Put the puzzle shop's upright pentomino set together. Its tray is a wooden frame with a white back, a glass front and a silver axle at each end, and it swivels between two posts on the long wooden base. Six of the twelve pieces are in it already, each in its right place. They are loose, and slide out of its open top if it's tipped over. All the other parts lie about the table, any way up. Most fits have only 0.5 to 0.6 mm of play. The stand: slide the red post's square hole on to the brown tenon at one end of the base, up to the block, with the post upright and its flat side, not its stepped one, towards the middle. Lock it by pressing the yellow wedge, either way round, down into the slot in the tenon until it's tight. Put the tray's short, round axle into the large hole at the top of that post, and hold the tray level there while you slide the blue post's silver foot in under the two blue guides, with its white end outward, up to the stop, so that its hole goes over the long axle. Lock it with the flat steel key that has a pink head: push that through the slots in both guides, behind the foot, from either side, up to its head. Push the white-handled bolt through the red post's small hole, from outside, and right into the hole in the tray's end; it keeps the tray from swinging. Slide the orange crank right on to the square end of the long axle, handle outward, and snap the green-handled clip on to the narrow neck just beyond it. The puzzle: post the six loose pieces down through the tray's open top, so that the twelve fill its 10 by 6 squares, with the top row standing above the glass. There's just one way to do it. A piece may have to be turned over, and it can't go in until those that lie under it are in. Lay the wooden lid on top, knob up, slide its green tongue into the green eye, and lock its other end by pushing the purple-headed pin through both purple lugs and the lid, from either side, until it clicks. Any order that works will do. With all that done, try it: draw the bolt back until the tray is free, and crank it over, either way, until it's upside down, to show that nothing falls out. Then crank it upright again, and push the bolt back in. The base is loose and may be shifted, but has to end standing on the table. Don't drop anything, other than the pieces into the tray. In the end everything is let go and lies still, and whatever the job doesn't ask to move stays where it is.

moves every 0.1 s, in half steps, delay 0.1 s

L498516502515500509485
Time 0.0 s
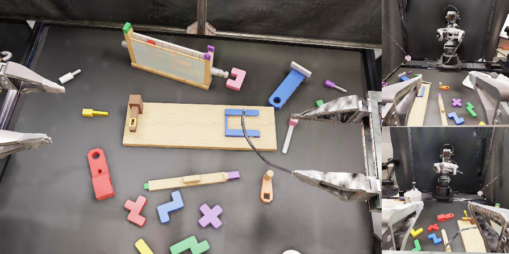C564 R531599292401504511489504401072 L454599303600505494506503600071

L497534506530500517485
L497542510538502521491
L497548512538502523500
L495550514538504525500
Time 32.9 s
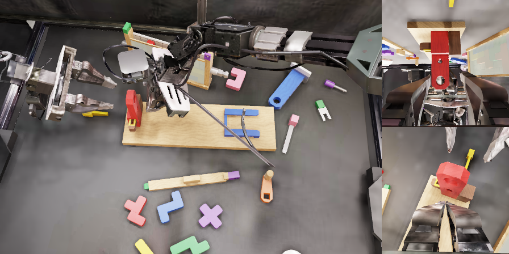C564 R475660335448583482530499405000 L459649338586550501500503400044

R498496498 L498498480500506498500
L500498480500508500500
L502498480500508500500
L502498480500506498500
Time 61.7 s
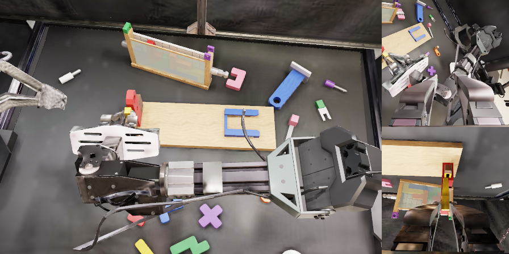C564 R467648328503563578600497498012 L459590302582557503452567557022

R499504506508504499490
R498506504508504499490
R500500504506502499490
R500494502
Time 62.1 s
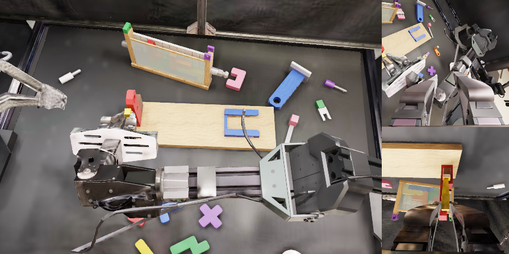C564 R467651328505560580600497496012 L459590302582557503452567557022

R502492502
R502492502
R502492502
R504492504
R502494500
R502494500
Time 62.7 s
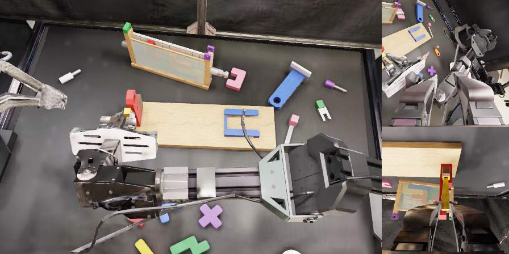C564 R467650329505559580600498496012 L459590302582557503452567557022

hold
hold
R500496500
R500496502
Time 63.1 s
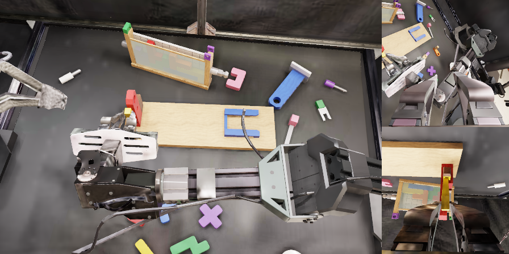C564 R467650329505559581600497495012 L459590302582557503452567557022

R498494500
R498496500
hold
R498496502
R498496500
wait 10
R500502500502500498490
R500504498504498498490
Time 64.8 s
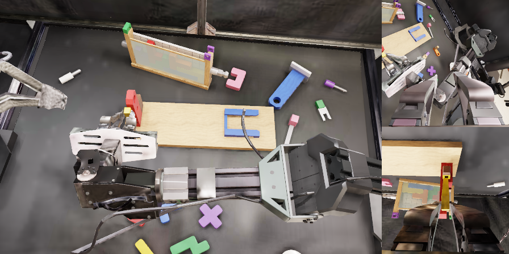C564 R467650329505559581600497496012 L459590302582557503452567557022

R500506502
R500510500
R502508498
R502510498
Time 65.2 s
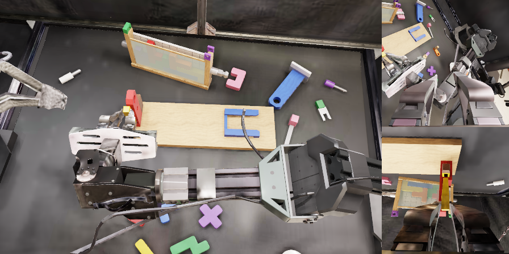C564 R467649329505558581600497496012 L459590302582557503452567557022

R502512500
R502508500
R502508500
R502504498
hold
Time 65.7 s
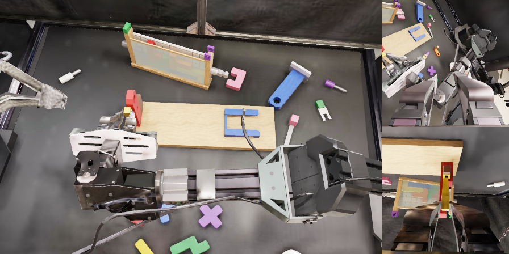C564 R467650329505558582600496496012 L459590302582557503452567557022

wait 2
R500496502
R500496502
hold
R500502500
R500506500
R500510500
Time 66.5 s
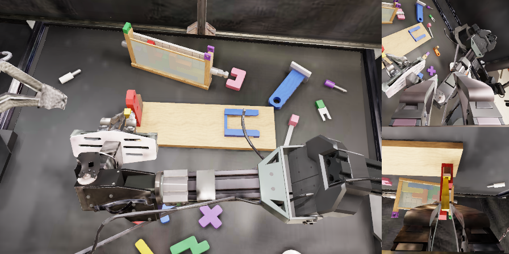C564 R467651329505557582600496496012 L459590302582557503452567557022

R500510502
R500518504
R500526502
R502532504
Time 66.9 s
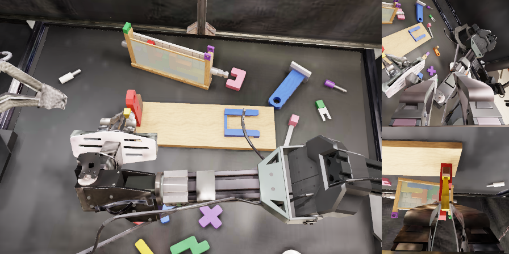C564 R467651329505557582600497496012 L459590302582557503452567557022

R502538504
R502546504
R503552506496500496490
R504560504492500495490
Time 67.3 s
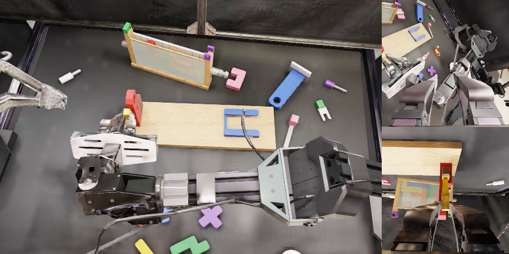C564 R466651328504555584600498497012 L459590302582557503452567557022

R506566503492500495490
R506574503489500493490
R500500500500500500490
R500500500
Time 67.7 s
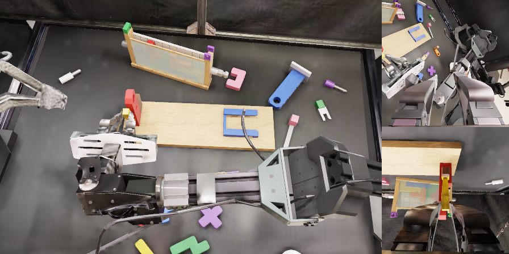C564 R466651329503554584600499497012 L459590302582557503452567557022

R502508502
R500512502
R500510502
R502512502
R500504502494500497490
R500498504492502495490
R500502504492502497490
R500506502494502499490
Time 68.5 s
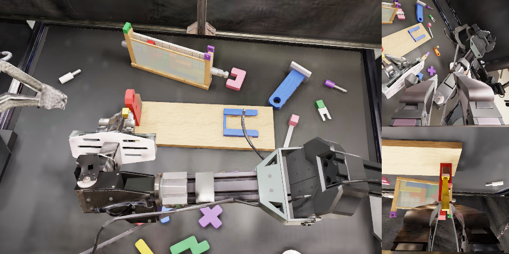C564 R466651329504556583600497497012 L459590302582557503452567557022

R500504502
hold
hold
hold
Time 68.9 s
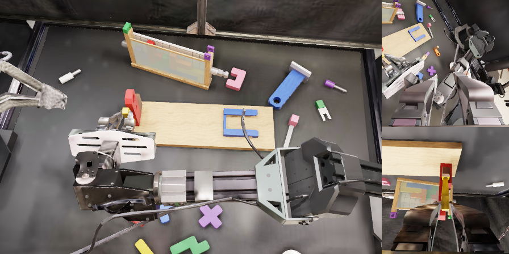C564 R466651329505557582600497496012 L459590302582557503452567557022

hold
hold
R502504500
hold
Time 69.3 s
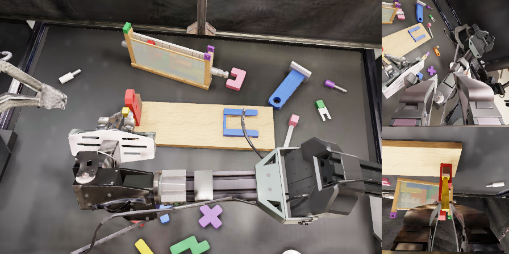C564 R466651329505557582600497496012 L459590302582557503452567557022

R500504502
hold
hold
R500504500
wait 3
R500506500
R502512500500498498490
R502514500
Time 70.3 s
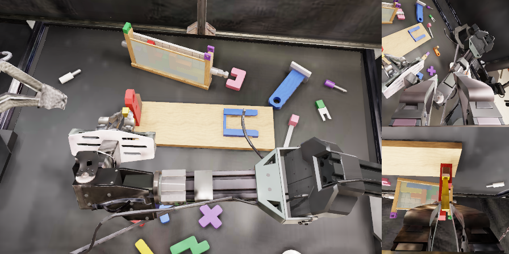C564 R466651329505557582600497496012 L459590302582557503452567557022

R502520502
R502520502
R500524498
R500524500
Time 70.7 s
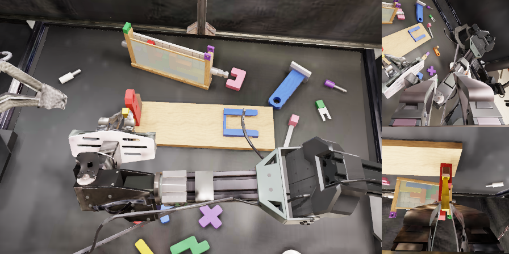C564 R466651329504557582600496497012 L459590302582557503452567557022

R502524500
R502524500
R500500500500500500490
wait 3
R500506500
R500508500
R502512500
R502516502
R502520500
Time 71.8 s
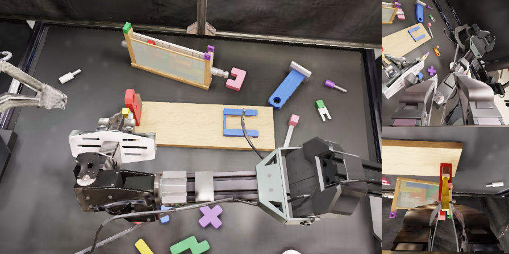C564 R466651329504556583600497497012 L459590302582557503452567557022

R502520500496500498490
R502522500
R502520500
R500520500
R500520500
R502520500
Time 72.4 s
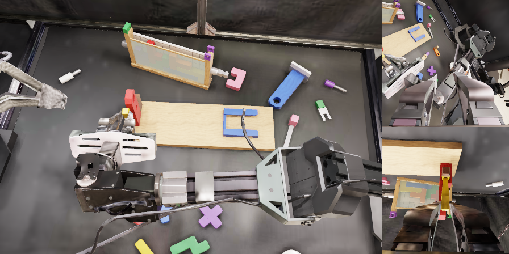C564 R466651329504556583600497497012 L459590302582557503452567557022

R502520500
R502522500
R502522502
R502518502
R500518500
R500510500498500500490
R502504502500502498490
R502500498
R502494496498502500490
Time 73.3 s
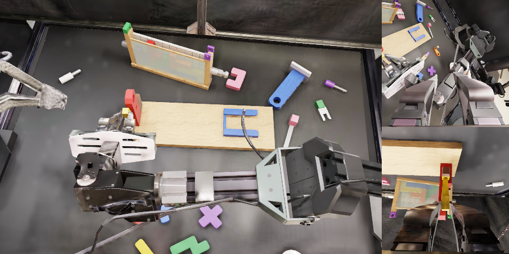C564 R466651329505556582600497497012 L459590302582557503452567557022

R501494494
R501498494
R502496496
R501496494
R501498494
R501498494
R502498496
R501498494
R502496496
R501496494
R501496494
R502496496
R501496494
R502496496
R501498494
R502496496
R501496494496500500490
R501496488
R503496490
R501496490
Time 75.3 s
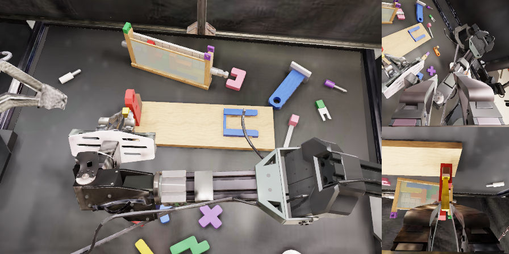C564 R466651329505557582600497496012 L459590302582557503452567557022

R501496490
R501496490
R501496490
R501496490
R501498490
R501498490
R501498488
R503498490
R501494492
R501498490
R501494490
R501498494
R500502496498500498490
R502502496
R501504494
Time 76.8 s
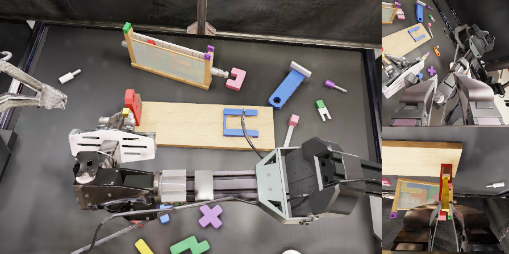C564 R466651329505558582600497496012 L459590302582557503452567557022

R501502494
R501502494
R499500494
R501502494
R501500494
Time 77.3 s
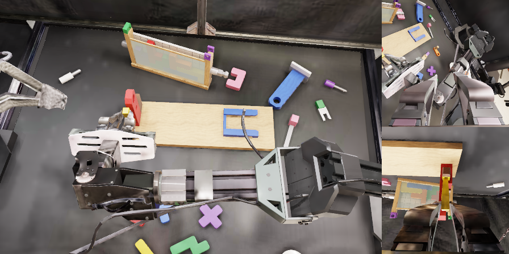C564 R466651329505558581600496496012 L459590302582557503452567557022

R500502496
R500500496
R499502494
R499500494
R500502496
R500500496
R499502494
R500500496
R500504496
R500508498
R500510496
R500512496
R502516500
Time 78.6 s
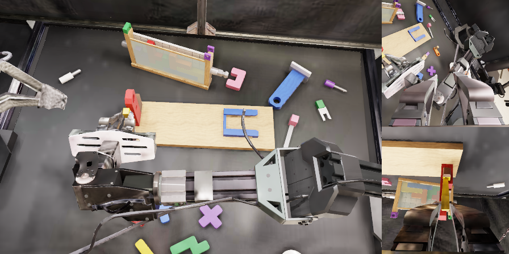C564 R466651329506558582600496496012 L459590302582557503452567557022

R502520500
R500516498
R500518500
R500518498
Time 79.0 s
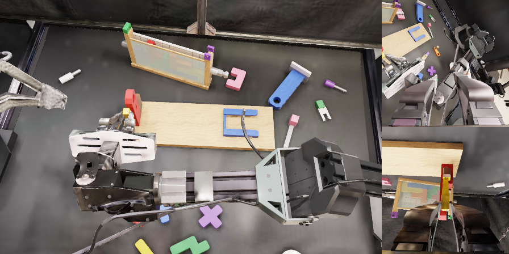C564 R466651329505557582600496496012 L459590302582557503452567557022

R500518498
R500520500
R500518498
R500518498
R500518498
R500510500
R502502502500502500490
R500498504498502500490
R499494506496500500490
R501496506
R501498510496502502490
R501500510
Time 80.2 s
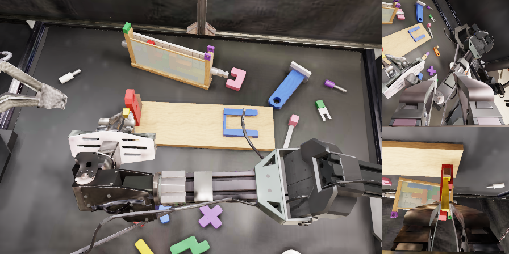C564 R466651328506558581600495496012 L459590302582557503452567557022

R501498510
R501500510
R501498510
R501498510
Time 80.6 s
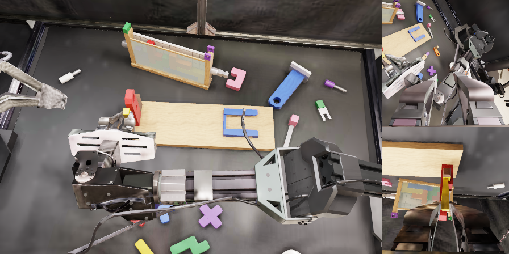C564 R466651329506559581600496496012 L459590302582557503452567557022

R501500510
R501500510
R501498510
R501498510
R499498508
R499498508
R501498510
R499498508
R501498512
R501498516500498502490
R501498516
R501498516
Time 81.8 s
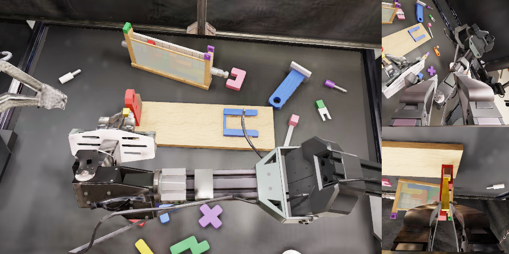C564 R466651329505559580600495497012 L459590302582557503452567557022

R501498512
R501496512
R501498512
R503498512
R503498514
R501498512
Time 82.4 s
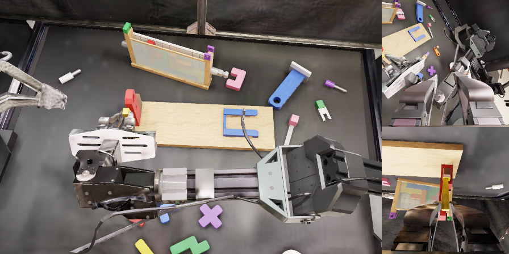C564 R466651329505559580600495498012 L459590302582557503452567557022

R503498514
R501500514
R501496514
R501498512
R501498512
R501498512
R503500508
R500502504500500500490
R503502506
R503500508
R503502508
R501500508
R503502508
R503502508
R503500510
R503502508
R503500508
R503502508
R503502508
R503504508
R503508508
R503510508
R503512508
R503516510
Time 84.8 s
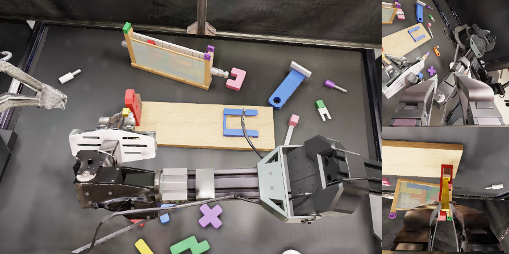C564 R466651329504559581600495498012 L459590302582557503452567557022

R503520510
R503518510
R503518510
R503516510
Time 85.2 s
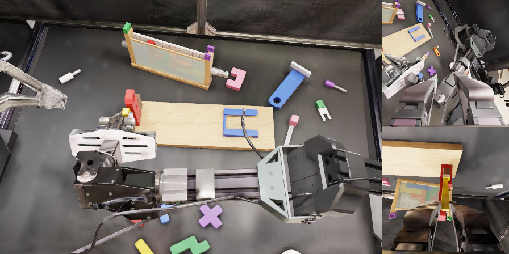C564 R466651329504559581600496498012 L459590302582557503452567557022

R503518510
R501516510
R503520510
R503518510
R503518510
R503520508
R503520510
R503520510
R502512504
R500500500500500500490
R502498500
R501492494496502500490
R501496494
R499502494
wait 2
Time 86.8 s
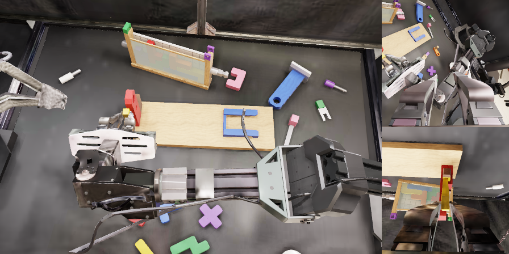C564 R466651328505560580600496497012 L459590302582557503452567557022

hold
R497498494
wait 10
R500500498
R500502498500500498490
hold
hold
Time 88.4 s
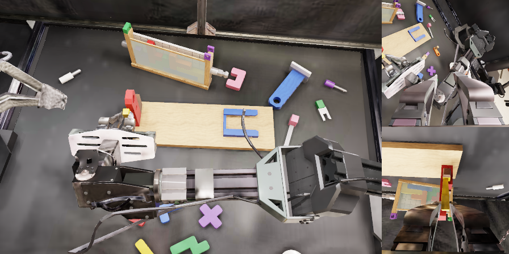C564 R466651328505560580600495497012 L459590302582557503452567557023

R500502496
R500502496
hold
R500504498
R500504498
R500502496
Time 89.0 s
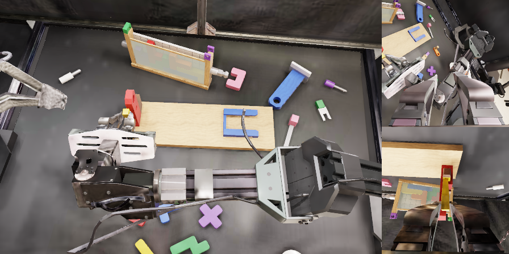C564 R466651328506560580600495497012 L459590302582557503452567557023

hold
R500502496
R499502494
R499502494
R499502494
R499504492
R499502494
R500502496
R500502496
hold
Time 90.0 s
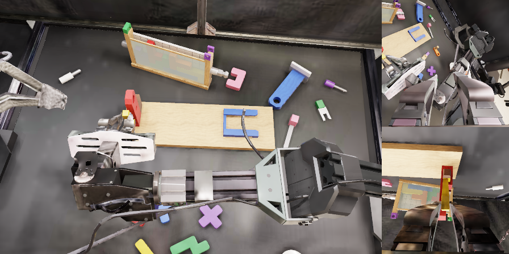C564 R466651327505560580600495497012 L459590302582557503452567557023

hold
R501502506
R501502506
R503504506
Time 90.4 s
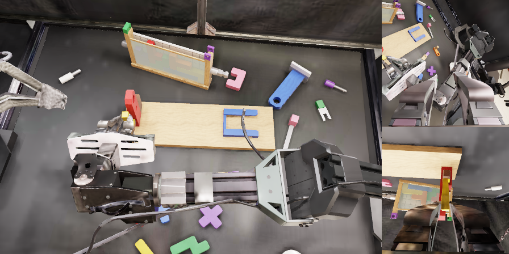C564 R466651327505560580600495497012 L459590302582557503452567557023

R505508510
R503512508
R503514510
R503516508
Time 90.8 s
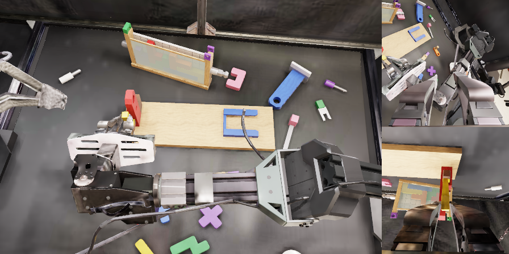C564 R466651327505560580600495498012 L459590302582557503452567557023

R503520510498500500490
R505520510
R503522508
R503520510
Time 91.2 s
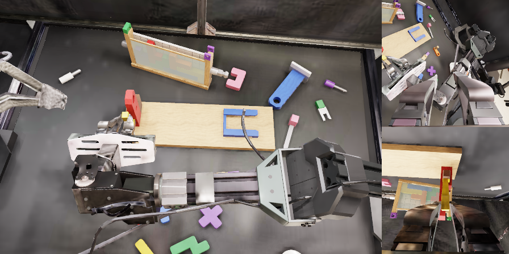C564 R466651327504559580600495498012 L459590302582557503452567557023

R503520510
R505520508
R503520510
R503520508
R503520508
R503520510
R503520508
R505520508
R503520510
R503520508
R500500500500500500490
R500500500
hold
R500504504
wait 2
R503500508
R501498512
R504496518498500500490
R504498522
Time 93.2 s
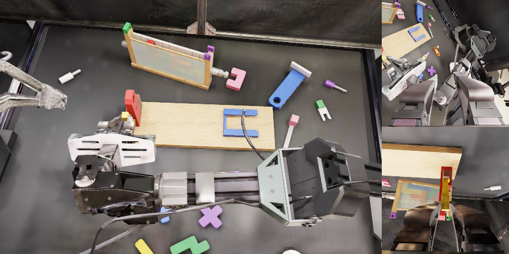C564 R466651327504559580600495499012 L459590302582557503452567557023

R504500524496500500490
R504500524
R506500526
R504500524
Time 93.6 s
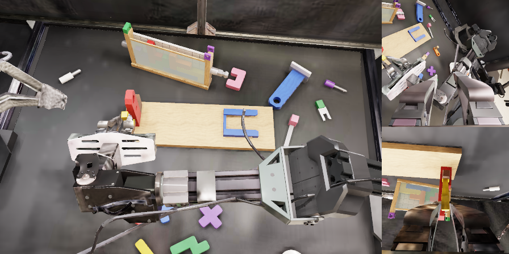C564 R466651327503560580600495500012 L459590302582557503452567557023

R506500524
R506500524
R506500524
R506500524
R506500524
R506500524
R506500524
R506500522
R506500524
R507498530498506502490
R507498534498506502490
R509498539496508504490
R510498543498508504490
R509500539498508502490
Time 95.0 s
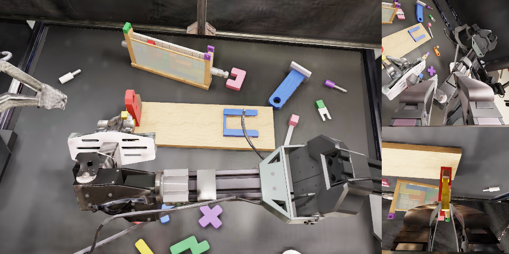C564 R466651327503561579600495500012 L459590302582557503452567557023

R511500539500508502490
R509498535498506502490
R509500537500506502490
R509498537500506502490
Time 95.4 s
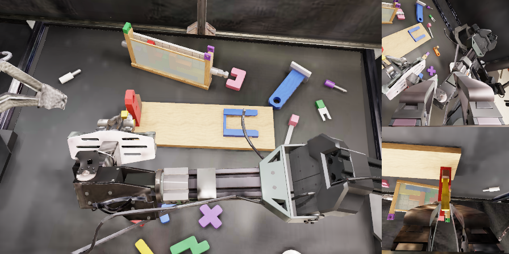C564 R465651327503562579600495500012 L459590302582557503452567557023

R511498537500506502490
R511500535500506500490
R511498537500508502490
R511498537500508502490
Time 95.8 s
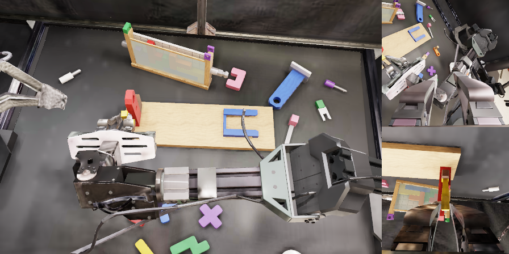C564 R465651327502562578600496500012 L459590302582557503452567557023

R509498537500508502490
R509500531500506500490
R508500525
R506502520500502500490
R506502518
R508502519
